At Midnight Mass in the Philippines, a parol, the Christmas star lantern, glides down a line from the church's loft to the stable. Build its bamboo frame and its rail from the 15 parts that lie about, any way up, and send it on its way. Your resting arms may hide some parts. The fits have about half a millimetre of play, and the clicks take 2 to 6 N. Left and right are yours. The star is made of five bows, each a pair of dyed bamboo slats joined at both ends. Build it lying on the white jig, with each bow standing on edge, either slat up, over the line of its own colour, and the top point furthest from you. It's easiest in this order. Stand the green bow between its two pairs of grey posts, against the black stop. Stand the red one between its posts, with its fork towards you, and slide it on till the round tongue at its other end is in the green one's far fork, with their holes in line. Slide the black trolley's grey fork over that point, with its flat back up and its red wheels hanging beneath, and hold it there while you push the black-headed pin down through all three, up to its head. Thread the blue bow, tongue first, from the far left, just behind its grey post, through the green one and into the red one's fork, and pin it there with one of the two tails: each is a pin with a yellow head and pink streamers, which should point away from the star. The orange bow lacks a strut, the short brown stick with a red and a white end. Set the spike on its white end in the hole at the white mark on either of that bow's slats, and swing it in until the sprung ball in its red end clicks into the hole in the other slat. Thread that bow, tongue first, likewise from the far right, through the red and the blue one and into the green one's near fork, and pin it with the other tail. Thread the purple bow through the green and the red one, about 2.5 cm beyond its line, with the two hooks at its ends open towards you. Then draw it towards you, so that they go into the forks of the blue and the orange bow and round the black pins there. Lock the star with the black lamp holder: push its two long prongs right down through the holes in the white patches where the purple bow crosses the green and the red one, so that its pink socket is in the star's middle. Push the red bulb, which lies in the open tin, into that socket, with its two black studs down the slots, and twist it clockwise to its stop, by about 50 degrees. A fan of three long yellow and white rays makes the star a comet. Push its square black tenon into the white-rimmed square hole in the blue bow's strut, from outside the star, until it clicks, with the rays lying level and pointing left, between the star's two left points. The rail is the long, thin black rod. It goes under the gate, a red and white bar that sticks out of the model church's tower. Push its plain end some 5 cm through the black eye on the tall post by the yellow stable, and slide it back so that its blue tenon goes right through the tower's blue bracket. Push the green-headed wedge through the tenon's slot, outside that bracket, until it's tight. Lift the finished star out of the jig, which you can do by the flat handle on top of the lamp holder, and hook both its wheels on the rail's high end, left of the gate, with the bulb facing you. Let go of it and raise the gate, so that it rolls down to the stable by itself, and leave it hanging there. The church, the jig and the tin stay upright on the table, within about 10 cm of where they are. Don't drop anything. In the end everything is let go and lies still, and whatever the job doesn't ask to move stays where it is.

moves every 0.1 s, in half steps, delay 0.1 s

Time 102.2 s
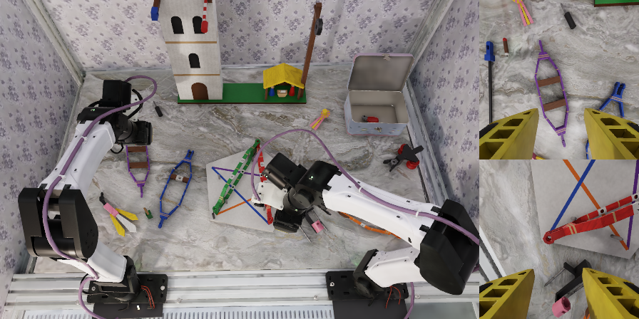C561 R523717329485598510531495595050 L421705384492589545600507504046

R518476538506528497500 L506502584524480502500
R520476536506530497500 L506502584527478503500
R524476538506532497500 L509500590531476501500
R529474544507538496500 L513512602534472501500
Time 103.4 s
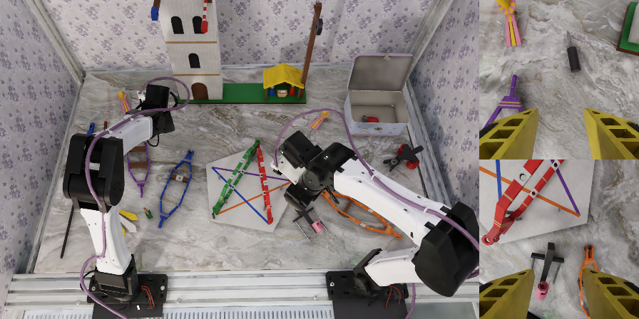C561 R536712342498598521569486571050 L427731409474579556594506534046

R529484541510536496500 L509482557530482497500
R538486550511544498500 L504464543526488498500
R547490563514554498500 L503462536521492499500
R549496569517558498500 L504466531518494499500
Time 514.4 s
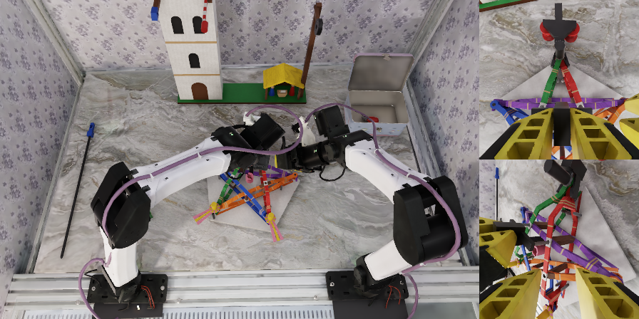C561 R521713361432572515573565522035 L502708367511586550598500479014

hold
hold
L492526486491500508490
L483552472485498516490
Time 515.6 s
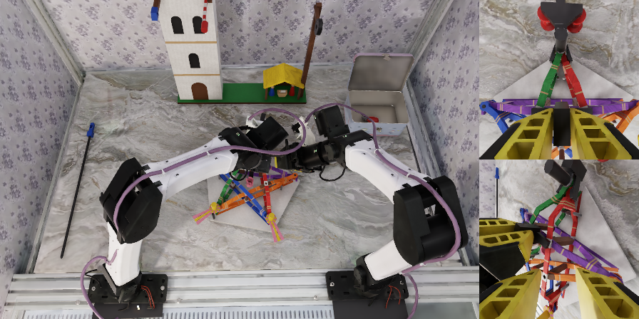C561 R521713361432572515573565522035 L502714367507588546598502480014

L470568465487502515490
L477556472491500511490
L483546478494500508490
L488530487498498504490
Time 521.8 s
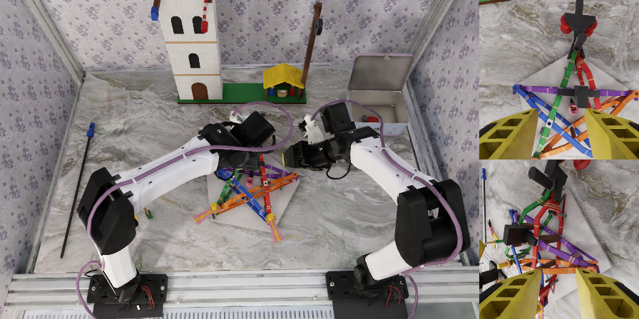C561 R529711362441578519580556521035 L492702364506588548599500488047

R550450516524500478500 L405462497503476503500
R553452511522498477500 L403470494501476504500
R556452505521498473500 L399478490501474504500
R568446506522498471500 L383482488500470506500
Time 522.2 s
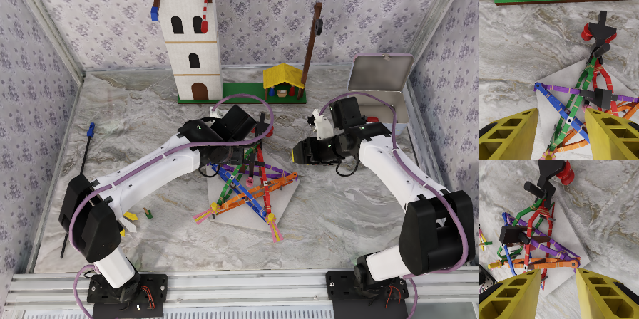C561 R536707364449582524586546524035 L481699365502587549600499498047

R554450505521498475500 L403480489503474506500
R555450501519498474500 L406484492503474506500
R560452494518498472500 L403496492501474504500
R570444493520498468500 L387506492501470504500
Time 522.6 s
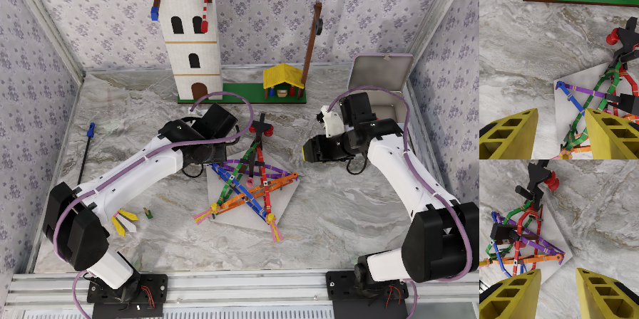C561 R543703364458586529590535526035 L469699364496588548600500508047

R558448495518498475500 L410496496503474503500
R557448491517496474500 L418494497506476500500
R563450486514496471500 L418498497507474499500
R572446480514498465500 L404510490506470500500
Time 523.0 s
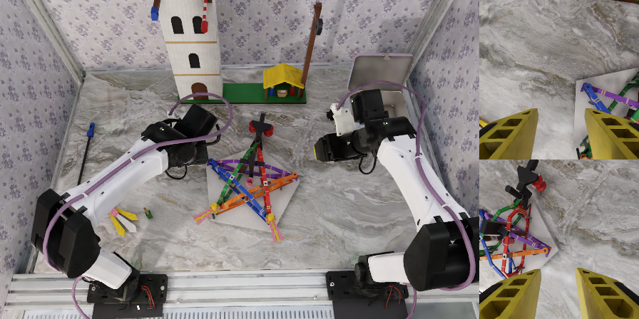C561 R551698362467589533593524527035 L456703363489589545598502520047

R559450484515498472500 L422500495508474500500
R558450477514496471500 L428498493510476499500
R563450472511496468500 L424502491510474499500
R572444469511498465500 L410508485510470499500
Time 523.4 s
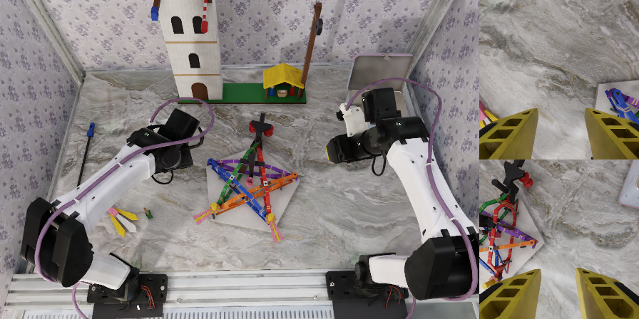C561 R559694360478591535595513528035 L445707362483589543595503531047

R559450476511498471500 L427502491510474499500
R539464483508496479500 L433504486510476499500
R523476490506496486500 L430506483511474500500
R517480495506498489500 L415514472510470502500
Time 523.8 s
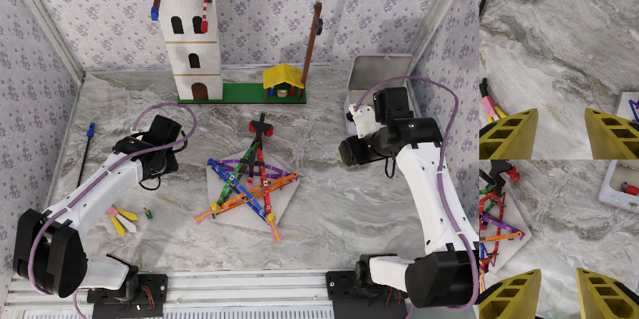C561 R564690357485592536596504529035 L434711359479589541591503541047

R514478498506498492500 L431504482510474502500
R513476499507498493500 L436506480510476502500
R511478500509498495500 L434510476510474502500
R507486499507500496500 L419520463508468500500
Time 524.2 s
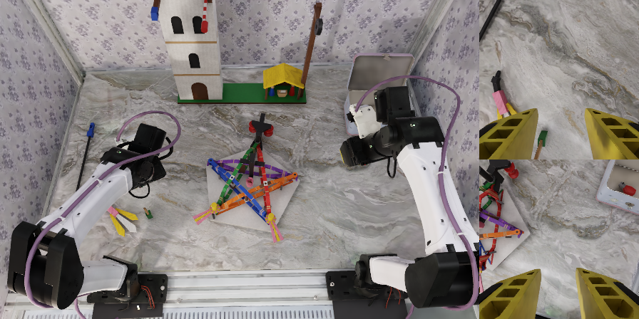C561 R565688357487592538596501529035 L425715355474589538586503551047

R503492500 L436510472510474502500
L443510471510476502500
L442516466510474502500
L434522458508470503500
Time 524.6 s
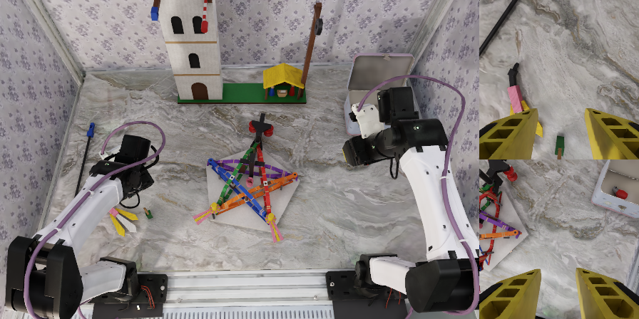C561 R566687356489591540596499529035 L416720349470589535579503561047

L443514465508474503500
L456510473508478503500
L461506476508480503500
L462508473508480503500
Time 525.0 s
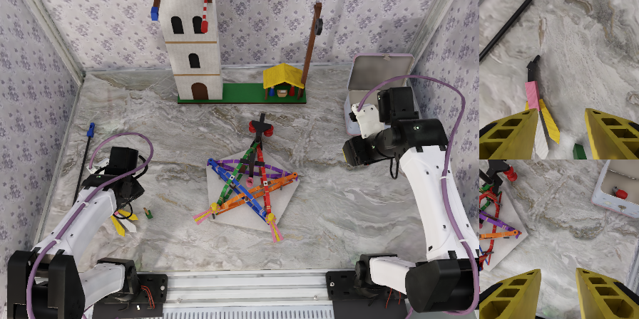C561 R566687356489591540596499529035 L409725343467589532573503569047

L466506474508482503500
L470504479508484503500
L474500483507486505500
L477498486507486505500
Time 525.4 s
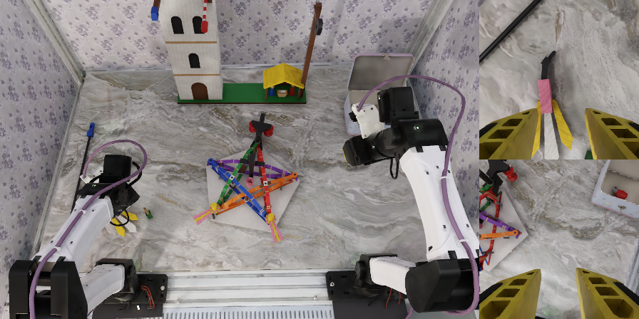C561 R566687356489591540596499529035 L406727340465589530569502573047

L477498486507486505500
L475498485507486505500
L474500483507486505500
L478496488507488505500
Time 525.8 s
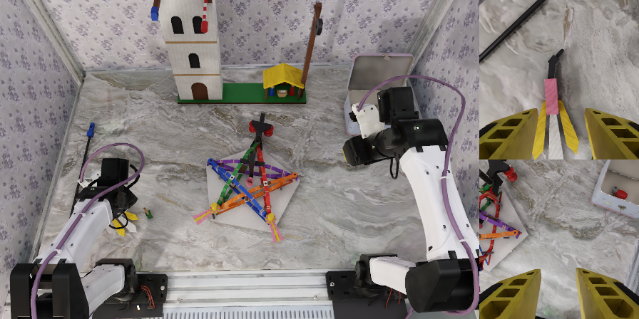C561 R566687356489591540596499529035 L405729338464589529566502575047

L482494492504490504500
L486490497504492504500
L486490497504492504500
L486490497504492504500
L486490497504492504500
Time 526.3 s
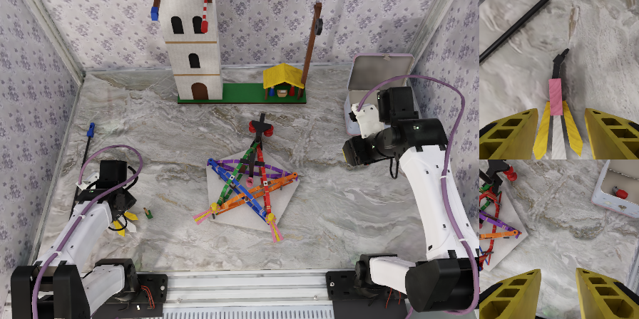C561 R566687356489591539596499529035 L404729337464588529565502576047

L489490497504494504500
L493492498503496503500
L496496498
L497500497
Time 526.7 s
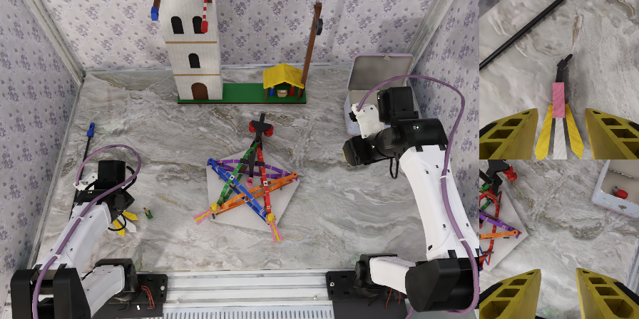C561 R566687356489591539596499529035 L402728337461587530563501578047

hold
hold
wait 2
L494514508503502500500
L487524518
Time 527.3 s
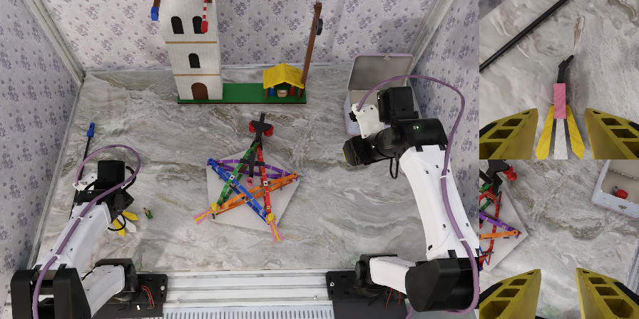C561 R566687356489591539596499529035 L402728337461587530562501578047

L486528523506504500500
L490530525503506500500
L495528524504508499500
L496526522504508499500
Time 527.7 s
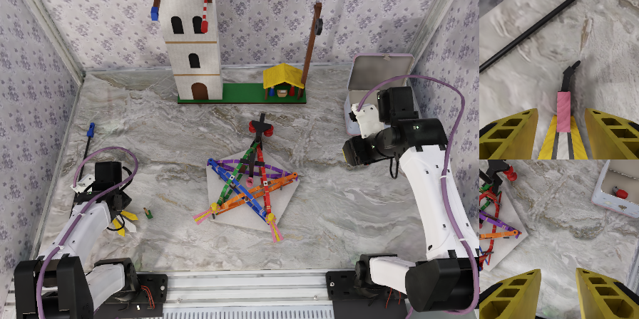C561 R566687356489591539596499529035 L399732339459586529560501580047

L499522517503508497500
L502520514503510497500
L504520513500508497500
L502526509497508497500
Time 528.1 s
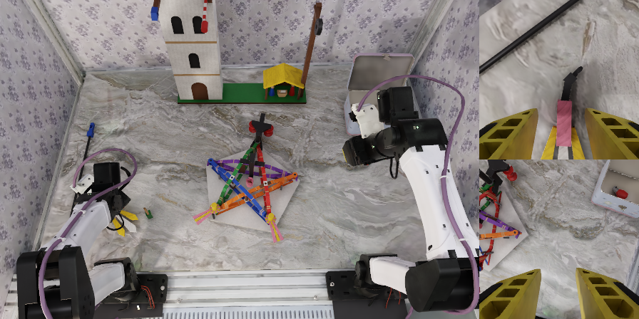C561 R566687356489591539596499529035 L397734339458586530559501580047

L504526507496508496500
L503524506499508496500
L507518507499508496500
L510514507499508496500
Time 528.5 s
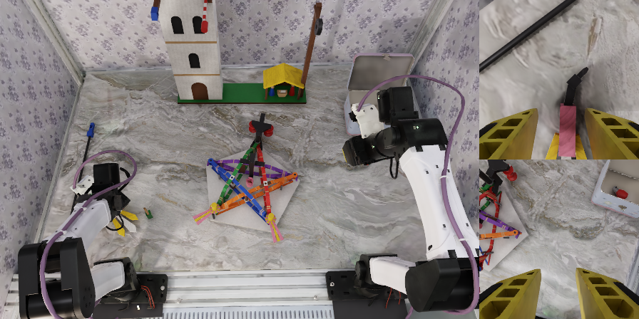C561 R566687356489591539596499529035 L396736339458586528559502581047

L511512509499508496500
L511510509500508494500
L511508509500508494500
L511508509500508494500
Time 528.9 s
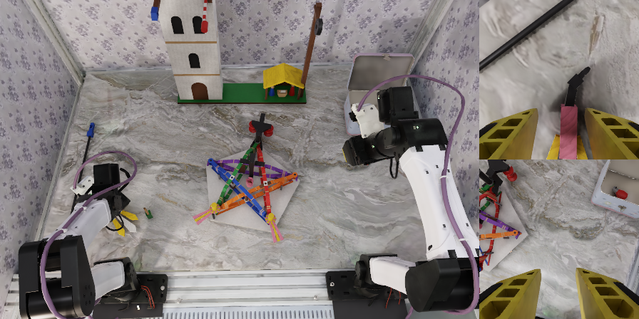C561 R566687356489591540596499529035 L396736339458586528559502581047

L508508506500508497500
L507506505500506497500
L504504502
hold
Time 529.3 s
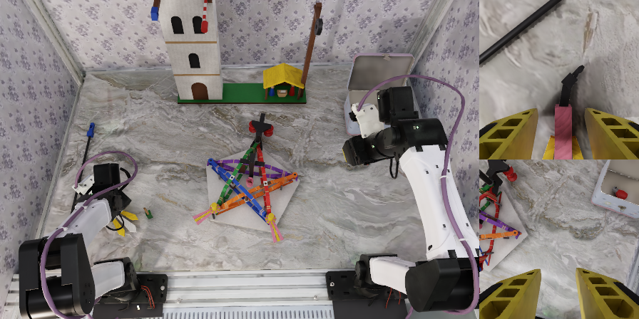C561 R566687357489591540596499529035 L397737340460587530562501579047

hold
hold
hold
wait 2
L500502497499500501460
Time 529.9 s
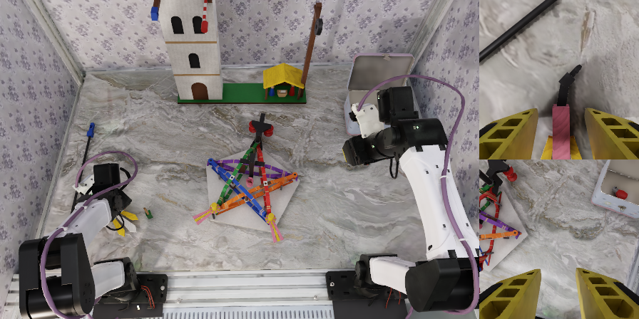C561 R566687357489591540596499529035 L397737341461587530562501578047

L500502497499500501460
L500502497499500501471
L499502496499500499485
L499502496499500499485
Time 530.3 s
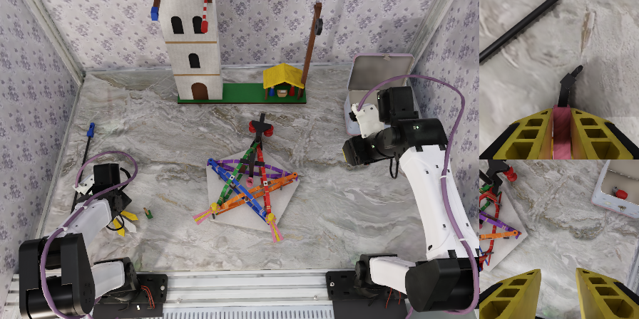C561 R566687357489591540596499529035 L397737341460587530562501578015

L500502497499500499485
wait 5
R485504525507500499513
R471510551516502496513
R459514573523504495507
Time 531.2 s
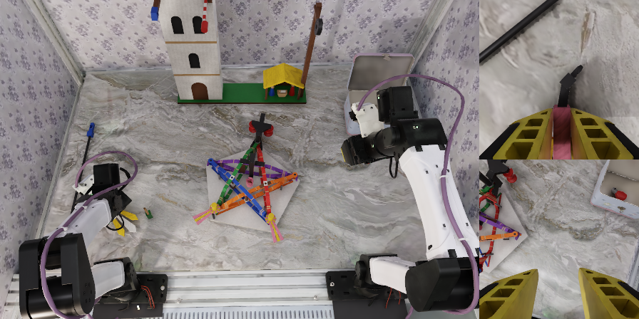C561 R564687359489590542596498529048 L397737341461587530562501578015

R450518579527506500500
R449522577528510501500
R446520574530512503500
R439514572532512506500 L501476499
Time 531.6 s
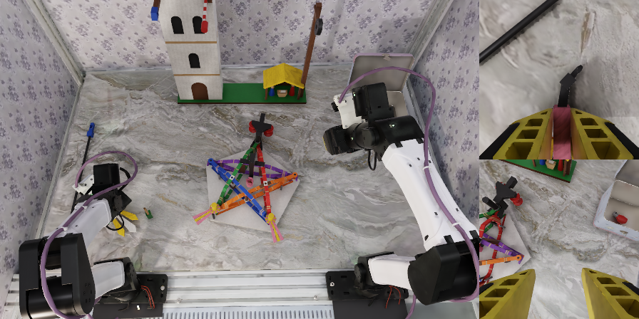C561 R555689370489584553596494529048 L397737341461587530562501578015

R433508569534514507500 L501452499
R432506565534514510500 L503428503
R430502556535514514500 L503406524504500502490
R429502549533514516500 L507398540507502502490
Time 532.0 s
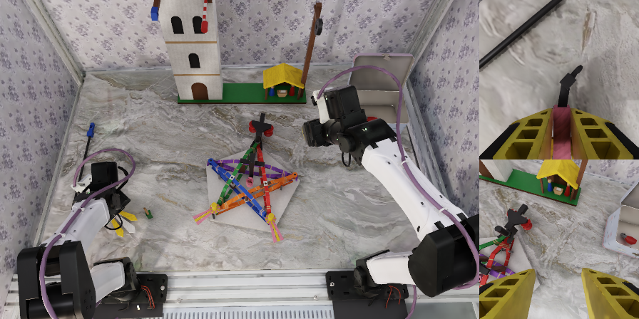C561 R542690379487575565597495525048 L398731341462588530562501578015

R427500545533514518500 L511400542506502500490
R450498535526512514500 L512428527
R454498526525512515500 L516428526504500499490
R448496520525512518500 L522424526503500497490
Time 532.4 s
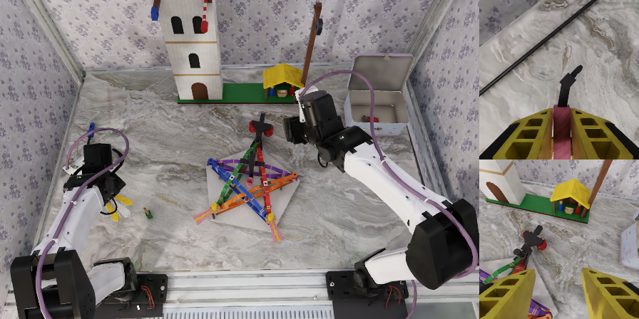C561 R532690383484565574598499522048 L398720346462587532564499577015

R431498517526510522500 L525406536506500497490
R450502513521508516500 L520424531509500498490
R454500509520510519500 L530438532509502495490
R452494506522510524500 L541446536510504491490
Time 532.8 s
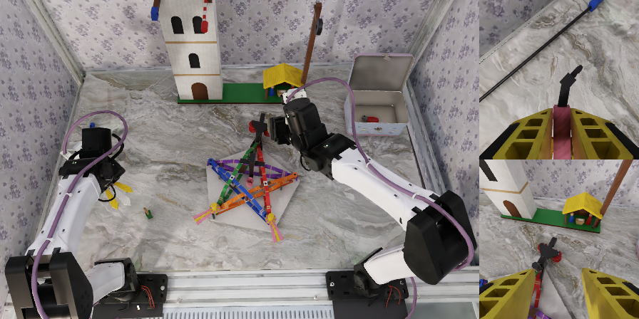C561 R522690385480556580598506520048 L401710351464586535565496576015

R438496500524510527500 L554432553516506488490
R432498494521508529500 L564432566523508487490
R440496490520510531500 L571444568525508483490
R444490489521510532500 L575456567523510481490
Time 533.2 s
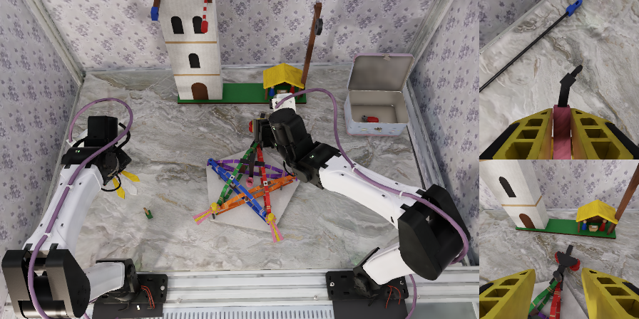C561 R510689383474546585597516521048 L409704359471586542570489571015

R464492493517510525500 L556460555520506484490
R466494490515508525500 L560450562528506483490
R467494484514508528500 L568444571531506480490
R456496475514506530500 L584440580534510477490
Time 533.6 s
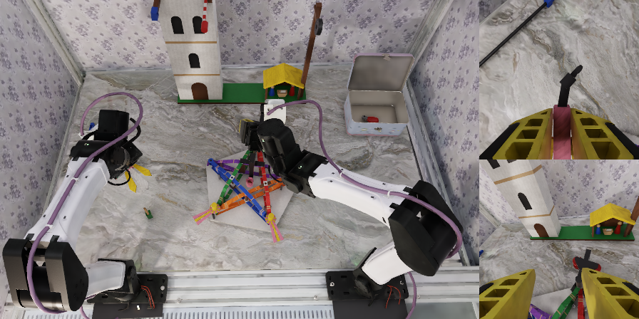C561 R503687381471536589594527520048 L417704363480587545573482566015

R468502480510506523500 L566444569532506482490
R473500479512506525500 L569442567531506480490
R474498475512508527500 L577438566531508477490
R465500467511506530500 L592434573532512476490
